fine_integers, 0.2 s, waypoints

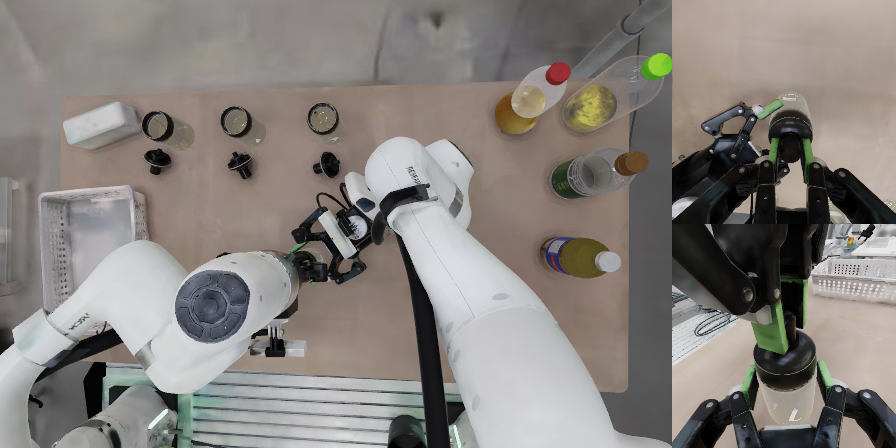R 381 -40 70, -55 80 -25, 82 57 0, 62. L 381 -39 136, 0 0 -100, -4 100 0, 22. Camera 449 -206 852, 1 14 -99, 0 -99 -14
38115,-3956,7021,-8762,-16626,-6726,6227,38055,-3867,13600,-704,31372,-35,2226

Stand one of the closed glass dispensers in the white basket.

38084,-3926,7022,-8760,-16622,-6722,2195,38061,-3856,12333,90,31372,-40,0
